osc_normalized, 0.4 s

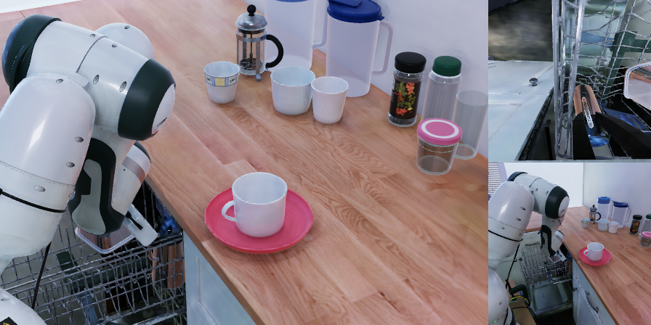R 514 296 -156, 44 -12 -89, 26 97 0, 27. Camera -201 -610 798, 62 56 -55, 67 -74 0

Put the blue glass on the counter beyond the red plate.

[-0.004, 0.011, 0.006, 0.006, 0.009, 0.237, 1.00]
